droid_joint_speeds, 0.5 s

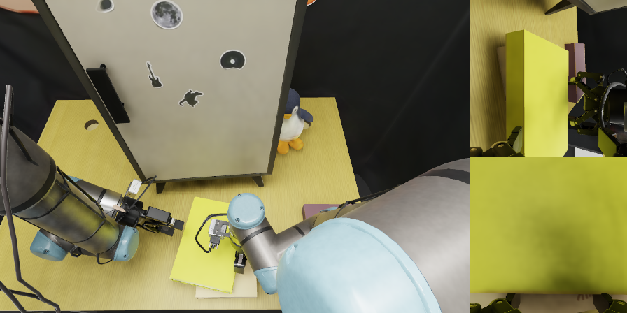R joints 116 -63 136 -163 -90 128, 305 -19 57, 0 0 -100, 98 -20 0, 85. L joints 81 -53 141 -173 -152 186, 340 163 132, -18 -87 -47, -10 -46 88, 87. Camera 83 -2 918, 53 1 -84, 1 -100 -1

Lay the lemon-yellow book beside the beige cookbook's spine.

[-0.09, -0.06, 0.06, 0.01, -0.01, -0.13, 0.03, 0.00, 0.00, 0.00, 0.00, 0.00, 0.00, 0.00]
